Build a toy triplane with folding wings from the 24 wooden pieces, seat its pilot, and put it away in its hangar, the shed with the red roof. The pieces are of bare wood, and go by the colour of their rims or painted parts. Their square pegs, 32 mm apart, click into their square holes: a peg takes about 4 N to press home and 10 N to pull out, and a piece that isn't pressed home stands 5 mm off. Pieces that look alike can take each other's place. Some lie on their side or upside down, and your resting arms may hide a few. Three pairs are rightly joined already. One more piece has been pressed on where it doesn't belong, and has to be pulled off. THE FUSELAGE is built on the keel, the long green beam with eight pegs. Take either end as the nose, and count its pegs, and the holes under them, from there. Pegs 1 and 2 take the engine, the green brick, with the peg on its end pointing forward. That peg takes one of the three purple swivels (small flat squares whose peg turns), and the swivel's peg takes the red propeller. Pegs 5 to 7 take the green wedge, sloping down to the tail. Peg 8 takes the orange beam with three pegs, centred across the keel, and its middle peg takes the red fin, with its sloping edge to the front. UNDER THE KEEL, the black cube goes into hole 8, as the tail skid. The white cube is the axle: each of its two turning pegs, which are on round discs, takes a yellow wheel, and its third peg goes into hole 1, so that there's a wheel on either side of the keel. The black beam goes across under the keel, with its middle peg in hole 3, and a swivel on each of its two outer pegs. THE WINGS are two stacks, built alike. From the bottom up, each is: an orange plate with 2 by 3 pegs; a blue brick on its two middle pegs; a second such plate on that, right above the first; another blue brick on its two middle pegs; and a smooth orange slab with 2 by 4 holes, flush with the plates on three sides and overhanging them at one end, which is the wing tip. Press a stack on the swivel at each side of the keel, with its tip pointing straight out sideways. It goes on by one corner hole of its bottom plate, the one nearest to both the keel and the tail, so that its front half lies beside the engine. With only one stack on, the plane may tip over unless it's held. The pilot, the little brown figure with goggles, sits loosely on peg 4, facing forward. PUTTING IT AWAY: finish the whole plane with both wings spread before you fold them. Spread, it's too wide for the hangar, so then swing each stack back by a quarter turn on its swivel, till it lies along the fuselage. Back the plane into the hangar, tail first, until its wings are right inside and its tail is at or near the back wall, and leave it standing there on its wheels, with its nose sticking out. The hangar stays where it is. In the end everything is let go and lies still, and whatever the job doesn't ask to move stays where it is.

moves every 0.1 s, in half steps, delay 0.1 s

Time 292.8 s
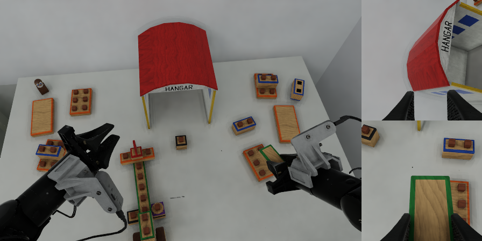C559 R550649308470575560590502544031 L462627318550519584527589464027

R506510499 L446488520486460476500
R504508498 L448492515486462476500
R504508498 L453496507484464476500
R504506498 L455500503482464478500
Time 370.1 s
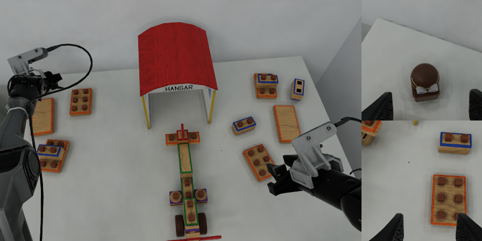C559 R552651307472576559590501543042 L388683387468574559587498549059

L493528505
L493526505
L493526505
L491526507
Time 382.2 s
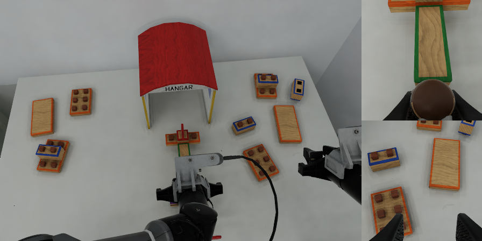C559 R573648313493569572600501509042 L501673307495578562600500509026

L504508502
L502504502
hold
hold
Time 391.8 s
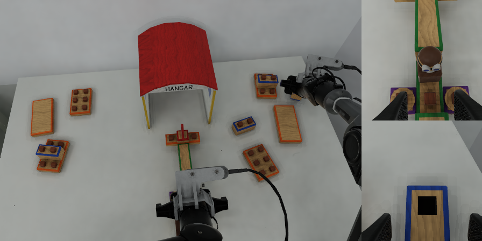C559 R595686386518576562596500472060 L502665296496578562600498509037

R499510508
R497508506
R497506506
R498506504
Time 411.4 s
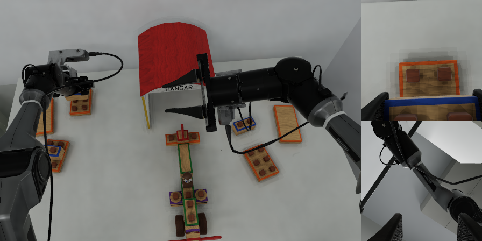C559 R491614327402520501511556418044 L418680381495587548600500509063

L500518504
L500512504
L500510504
L500508504
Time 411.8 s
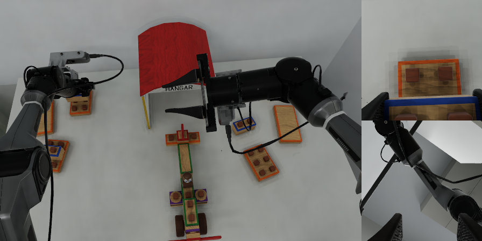C559 R491614327402520501511556418044 L418682381495587549600500509063

L500508504
L500508504
L500506504
hold
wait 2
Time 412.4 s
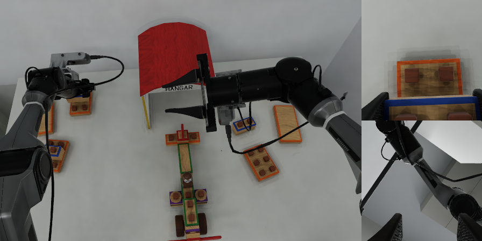C559 R491614327402520501511556418044 L417683381495587548600501509063

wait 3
L500500502
L500502504
L500504504
L500504502
hold
hold
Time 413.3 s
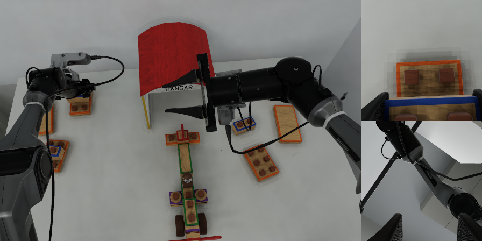C559 R491614327402520501511556418044 L417684382495587549600501509063

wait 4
L500504498
L500504498
L500508498
L500510496
L500510496
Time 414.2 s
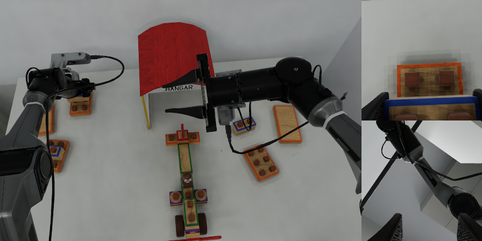C559 R491614327402520501511556418044 L417684382495587549600501509063

L500512496
L500512496
L500514496
L500512496
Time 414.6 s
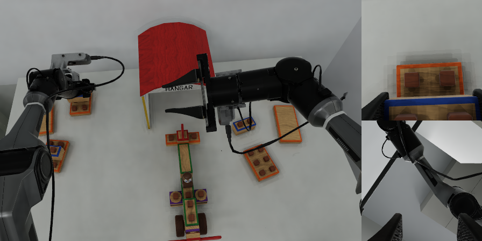C559 R491614327402520501511556418044 L417684382495587550600501509063

L500510496
L501512494
L503512494
L503510494
L501510494
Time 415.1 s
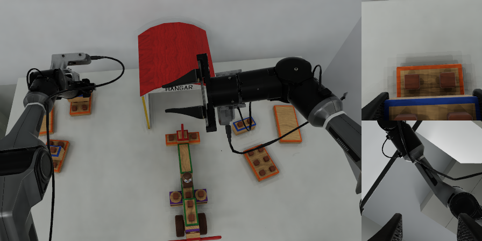C559 R491614327402520501511556418044 L417685383495586550600501509063

L501510494
L503510494
L501510494
L501508494
L501508494
L501508494
L500508496
L500508496
L500506496
L500506496
L500506496
L500506496
L500506496
L500506496
L500504496
L500504496
L500504498
L500504496
L503502494
L501502494
L501502494
L503500494
L503500494
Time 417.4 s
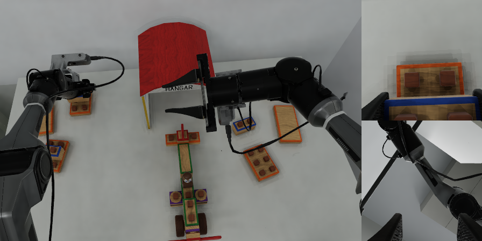C559 R491614327402520501511556418044 L417685382495587550600501509063

hold
L500490504
L500490504
L500490504
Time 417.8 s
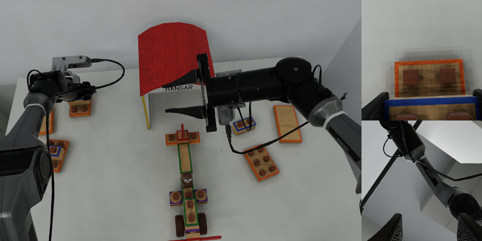C559 R491614327402520501511556418044 L418686381495587548600500509063

L500492504
L500492504
L500492504
L500492504
L500494504
L500494504
L500494504
L500494504
L500494504
L500494502
L500494502
L500496502
L500496502
L500496502
L500496502
L500496502
L500496502
L500496502
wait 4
L500504500500500500490
L500510496498500500490
L501514494496500500490
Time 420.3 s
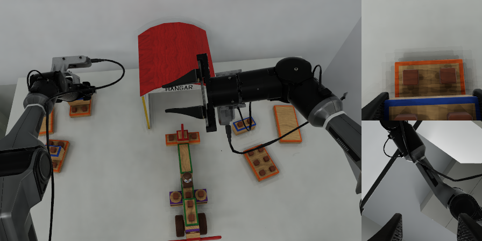C559 R491614327402520501511556418044 L418686381495587549600501509063

L501518492
L503524490494500499490
L503528488492500499490
L501534486490500499490
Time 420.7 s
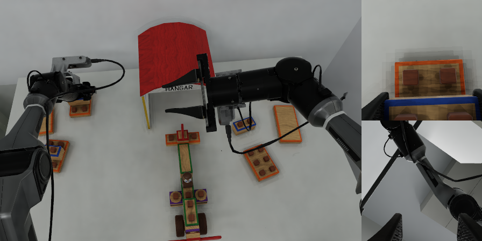C559 R491614327402520501511556418044 L418686381495587549600501509063

L504536484488500499490
L504542484488500499490
L502546480486500499490
L504552478486500499490
L504556478484500498490
L504556478484500498490
L505562474482500498490
L505566472480500498490
L505566472480500498490
L505570468480500498490
L506576466478500498490
L506576466478500498490
L506580462476500497490
L506584460474500497490
L506584460474500497490
L506590458472500497490
L507594454472500495490
L507592454472500495490
L507596452470500497490
L507602448468500497490
L507600448468500497490
L510604447466500496490
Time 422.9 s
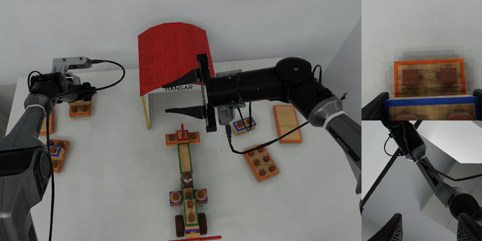C559 R491614327402520501511556418044 L418687381495587549600501509063

L508604443466500496490
L508604443466500494490
L510610441464500494490
L511614437462502496490
L509614437462500496490
L509618435462500496490
L511624431460500496490
L511624431460502496490
L511628429458502494490
L511628429458502494490
L510626429458500496490
L510626429458500496490
L509626431460500496490
L511626431460502496490
L511626431460502496490
L511626429458502496490
L511626429458500494490
L511626429458500494490
L511626431460500496490
L509626431460500496490
L509626431460500496490
L511626429458502496490
L500500500500500500490
hold
L501518492
L501518492
L499482492498500500490
L495446489500502500490
L481422474502506500490
L468402464506508501490
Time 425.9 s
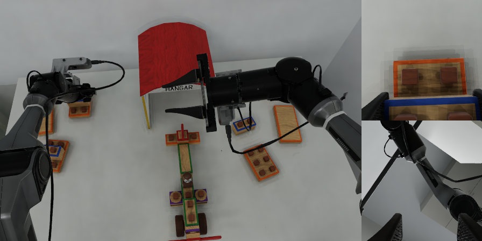C559 R491614327402520501511556418044 L418685379495588547600501508063

L457402445508510501490
L449414428508512501490
L458438419506512501490
L468456422504512500490
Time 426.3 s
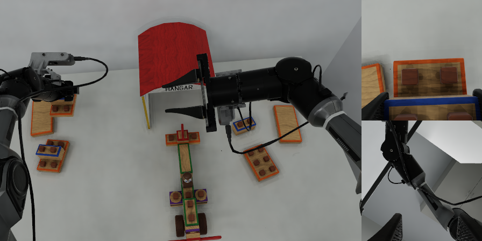C559 R491614327402520501511556418044 L410670369497587550600502501063

L475468433504508498490
L485482434504508498490
L487490430504506498490
L489496432502506496490
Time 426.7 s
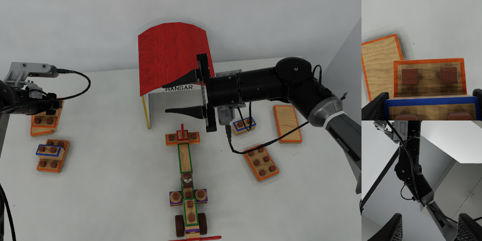C559 R491614327402520501511556418044 L406664355500586551600503495063

L491506431500504496490
L495514431498504496490
L499520436497502494490
L502520458497502494490
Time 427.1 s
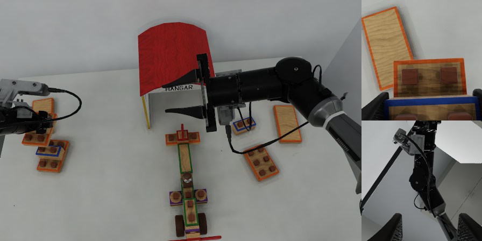C559 R491614327402520501511556418044 L404664342501586551600504491063

L504522466497500494490
L507524471497498492490
L507526471497498492490
L506524477497498492490
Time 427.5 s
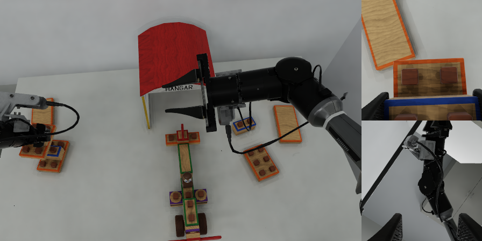C559 R491614327402520501511556418044 L405665335502587550599503489063

L506522483497498492490
L505522486497498492490
L505522486497498492490
L505524488495498491490
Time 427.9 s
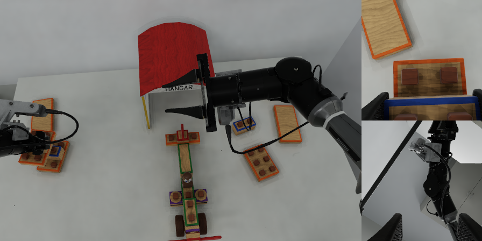C559 R491614327402520501511556418044 L405666331503587550599503488063

L505524488495498491490
L505522490495496491490
L507520495497496492490
L506520499497496490490
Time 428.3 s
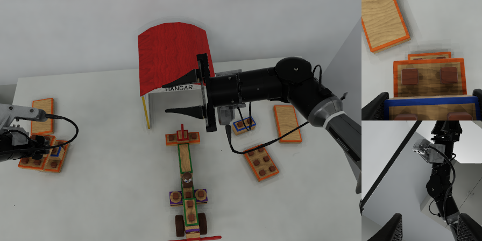C559 R491614327402520501511556418044 L405666328503587549599504488063

L506518503497496490490
L506518503497498492490
L506518503495498491490
L506518503495496491490
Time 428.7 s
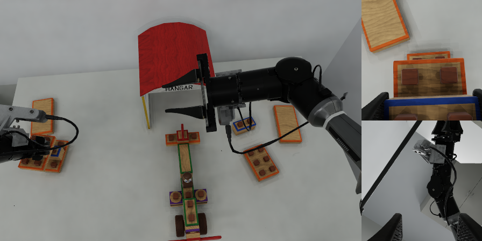C559 R491614327402520501511556418044 L405666328503587550599503488063

L504518502495496491490
L504516502497498494490
L504510502497498494490
L502502502
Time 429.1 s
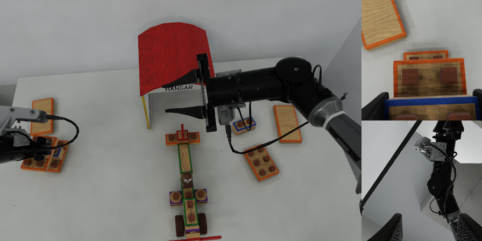C559 R491614327402520501511556418044 L406668328505587548599501489063

hold
hold
hold
hold
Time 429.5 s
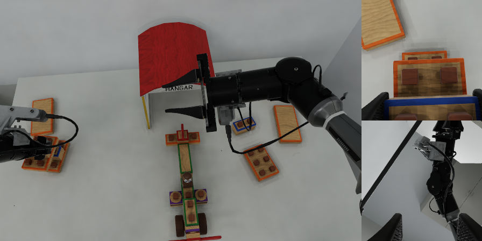C559 R491614327402520501511556418044 L406668329506588548599499489063

hold
L501502512
L500504522502500502490
L501504526
L503502526
L501500524
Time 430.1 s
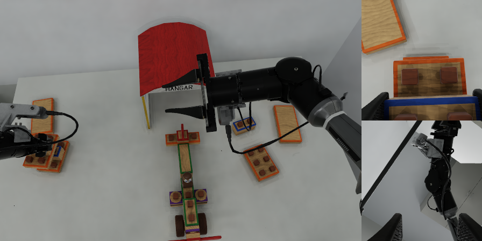C559 R491614327402520501511556418044 L406669331506588548600498490063

L500498520
L501502514
L501508510
L499510506
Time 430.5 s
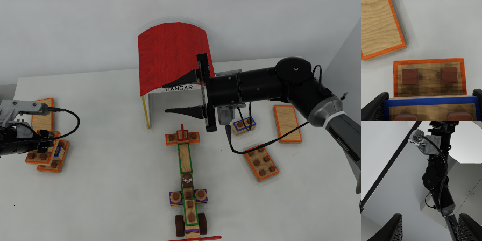C559 R491614327402520501511556418044 L406670333506588547600498491063

L500506504
L502502502
L504502502
L504502500
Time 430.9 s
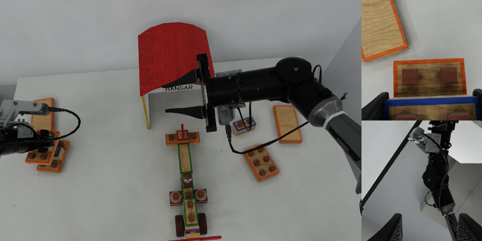C559 R491614327402520501511556418044 L405671334505588548600499491063

L504500500
hold
hold
hold
